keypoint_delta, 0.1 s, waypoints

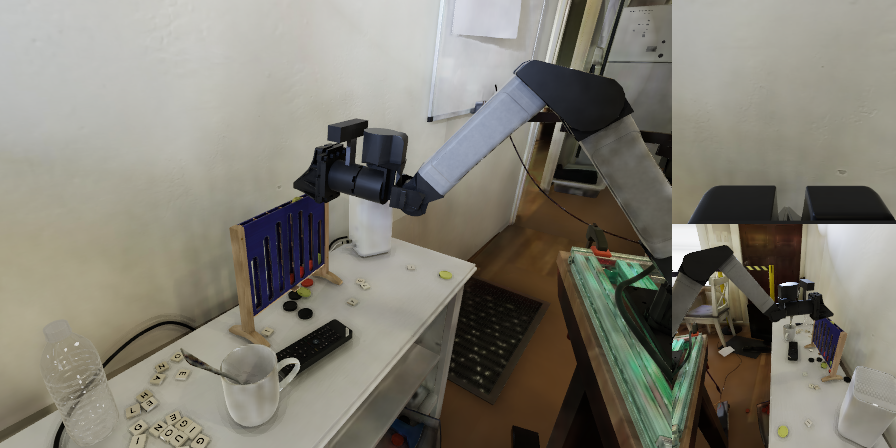R -76 225 686, -83 -7 55, 55 0 83, 0. Camera 504, 0 41 91, 100 0 0

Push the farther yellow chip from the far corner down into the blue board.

R499510504500500498499500498
